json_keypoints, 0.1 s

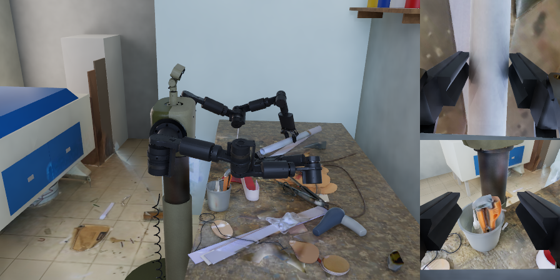R 380 -244 230, -78 53 -34, 57 82 -2, 57. L 725 559 69, 28 27 -92, 74 -68 3, 40. Base. Camera 340 -1721 887, -6 94 -34, 100 6 0
{"right": {"points": [473.1, -307.7, 270.4, 358.0, -275.4, 230.3, 401.9, -212.4, 228.8]}, "left": {"points": [690.8, 527.0, 179.4, 747.0, 538.7, 69.8, 702.5, 579.6, 68.0]}, "base": [0.0, 0.0, 0.000]}

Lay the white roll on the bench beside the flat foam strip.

{"right": {"points": [472.9, -307.8, 270.0, 357.5, -276.1, 230.1, 402.1, -212.0, 228.5]}, "left": {"points": [682.4, 530.1, 185.7, 738.8, 543.9, 77.0, 694.3, 578.6, 73.0]}}
